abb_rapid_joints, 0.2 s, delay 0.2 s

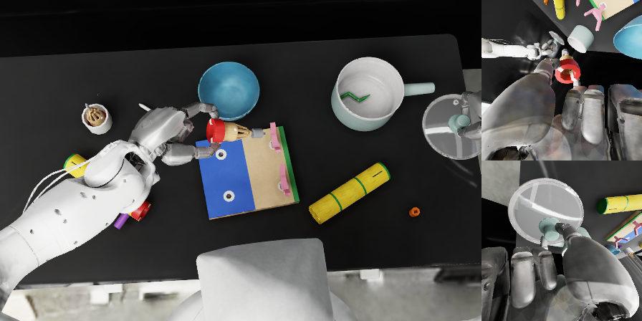R joints 145 -67 -79 80 -78 4 0, 470 -511 132, 0 0 -100, -91 42 0, 28, tips -55 -73 198, -52 -111 197, -30 -76 98, -10 -80 92, 9 -86 81. L joints 105 -56 -26 107 -52 -20 1, 465 46 260, 0 -81 -59, 100 -3 5, 45, tips -49 70 195, -50 126 196, -25 80 96, -5 82 91, 13 87 82. Camera 124 27 1283, 26 -3 -96, -11 -99 0
T_ROB_R: MoveAbsJ [145.3,-67.4,-79.3,80.4,-77.9,4.4,0.4], vmax, fine, tool0;
T_ROB_R: g_MoveTo 27.6;
T_ROB_R: Set_thumb [-54.8,-73.3,197.9];
T_ROB_R: Set_index [-51.5,-110.5,197.1];
T_ROB_R: Set_middle [-30.1,-76.1,98.2];
T_ROB_R: Set_ring [-9.9,-80.0,91.6];
T_ROB_R: Set_little [9.1,-86.1,81.0];
T_ROB_L: MoveAbsJ [105.4,-55.6,-26.0,107.5,-51.9,-20.0,1.1], vmax, fine, tool0;
T_ROB_L: g_MoveTo 45.4;
T_ROB_L: Set_thumb [-48.8,69.7,195.1];
T_ROB_L: Set_index [-49.6,126.2,196.0];
T_ROB_L: Set_middle [-24.9,80.0,96.5];
T_ROB_L: Set_ring [-5.0,81.8,91.5];
T_ROB_L: Set_little [13.4,87.1,81.5];

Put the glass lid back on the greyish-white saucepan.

T_ROB_R: MoveAbsJ [139.5,-55.9,-75.3,78.5,-65.8,3.1,-6.1], vmax, fine, tool0;
T_ROB_R: g_MoveTo 18.3;
T_ROB_L: g_MoveTo 36.8;
T_ROB_L: Set_thumb [-48.7,69.7,195.1];
T_ROB_L: Set_index [-49.6,126.1,196.0];
T_ROB_L: Set_middle [-24.8,79.9,96.5];
